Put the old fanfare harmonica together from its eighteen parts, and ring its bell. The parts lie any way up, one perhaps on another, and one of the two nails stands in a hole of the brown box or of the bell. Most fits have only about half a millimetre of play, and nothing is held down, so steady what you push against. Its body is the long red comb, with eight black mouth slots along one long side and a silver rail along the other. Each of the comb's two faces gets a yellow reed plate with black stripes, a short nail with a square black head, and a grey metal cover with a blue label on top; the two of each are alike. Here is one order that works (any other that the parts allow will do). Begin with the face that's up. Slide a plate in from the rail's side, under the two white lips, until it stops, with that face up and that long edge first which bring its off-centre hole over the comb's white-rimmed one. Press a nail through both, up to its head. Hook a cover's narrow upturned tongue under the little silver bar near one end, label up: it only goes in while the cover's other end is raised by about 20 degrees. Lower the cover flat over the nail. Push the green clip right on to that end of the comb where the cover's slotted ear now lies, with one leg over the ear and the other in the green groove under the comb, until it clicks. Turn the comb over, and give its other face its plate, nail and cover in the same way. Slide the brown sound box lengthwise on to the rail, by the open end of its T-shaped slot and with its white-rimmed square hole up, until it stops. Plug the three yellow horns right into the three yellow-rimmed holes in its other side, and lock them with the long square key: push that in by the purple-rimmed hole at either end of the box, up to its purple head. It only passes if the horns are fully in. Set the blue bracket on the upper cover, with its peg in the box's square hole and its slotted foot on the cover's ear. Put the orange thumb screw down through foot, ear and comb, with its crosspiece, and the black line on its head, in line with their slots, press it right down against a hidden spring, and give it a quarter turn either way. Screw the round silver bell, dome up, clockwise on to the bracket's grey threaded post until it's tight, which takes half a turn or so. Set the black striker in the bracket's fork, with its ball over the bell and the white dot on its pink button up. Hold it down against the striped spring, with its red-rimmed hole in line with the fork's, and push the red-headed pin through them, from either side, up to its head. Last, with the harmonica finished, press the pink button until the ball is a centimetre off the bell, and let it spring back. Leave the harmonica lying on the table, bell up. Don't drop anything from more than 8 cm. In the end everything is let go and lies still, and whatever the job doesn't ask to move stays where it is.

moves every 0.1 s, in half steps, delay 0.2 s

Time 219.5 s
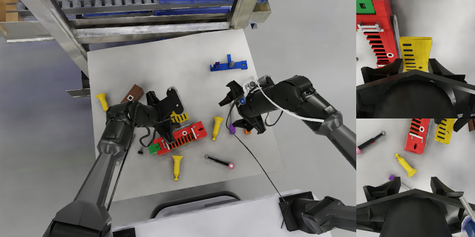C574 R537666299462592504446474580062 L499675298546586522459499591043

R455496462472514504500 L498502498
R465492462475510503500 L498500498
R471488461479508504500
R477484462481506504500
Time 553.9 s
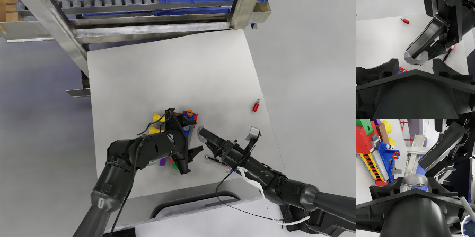C574 R518657283421511561489401504048 L515652281563572531526518405059

R500504502
hold
hold
hold
hold
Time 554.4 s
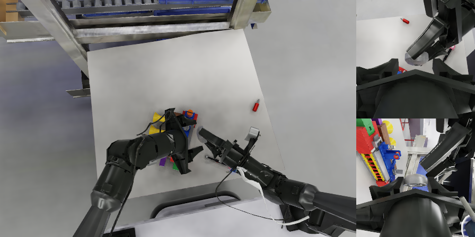C574 R518658283421512561488401504048 L515652281563572531526518405059

L509508498502498500500
L515516497
L515516499
L520512500
L520510502
L522510503
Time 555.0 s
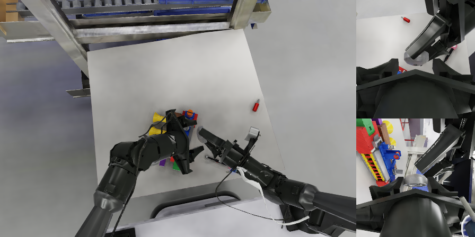C574 R518658283421512561488401504048 L516655281562571533527519406059

L516506499
L514506501
L514506503
L515510505
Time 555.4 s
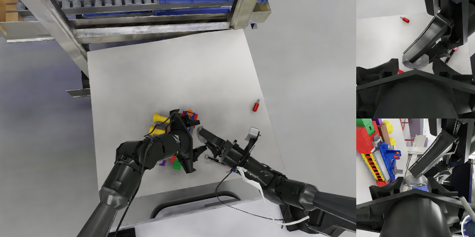C574 R518658283422512561488401504048 L518657282562572532527519406059

L514508503
L512502501
L508496500
L507494497
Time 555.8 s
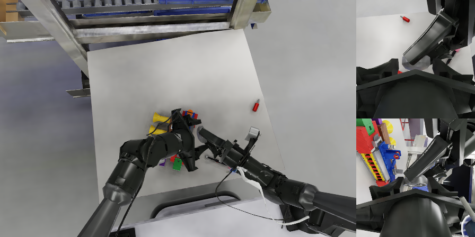C574 R518658283422512561488401504048 L519659283562572532528518406059

L507494497
L507494497
L504494499
L502494500
L502494500
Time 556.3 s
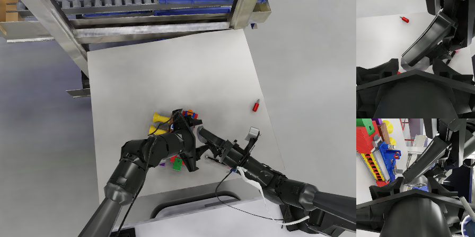C574 R518658283422512561488401504048 L520659283562572532527518406059

L502496500
L502496500
L500496502
hold
L500496502502500500460
L498498500500500500460
L500498498500500500460
L500498498500500500460
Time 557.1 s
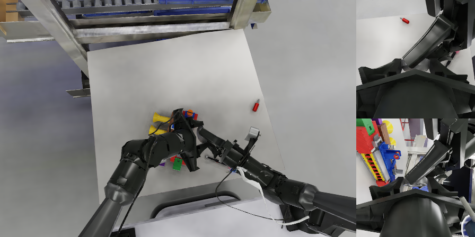C574 R518658283421512561488401504048 L520658283562571532527519406048

L500500498500500500460
L500500498
R500500500500500500514
R500500500500500500509
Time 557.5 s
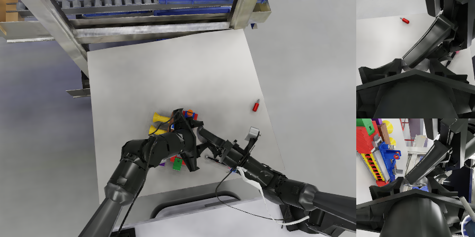C574 R518658283421512561488401504048 L520658283562571532527519406047

R500500500500500500508
hold
hold
hold
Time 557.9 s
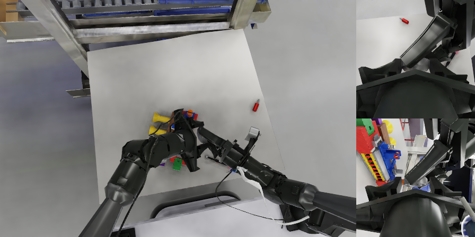C574 R518658283422512561488401504057 L521658283562571532527519406047

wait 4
R508500493
R517498487
R527498477 L490494500510506510490
R537496471 L480488500523510519490
R548498488503504488500 L473488500531516527490
R556502508507508475500 L471490502534518532490
R558510527510508461500 L471496504534518534490
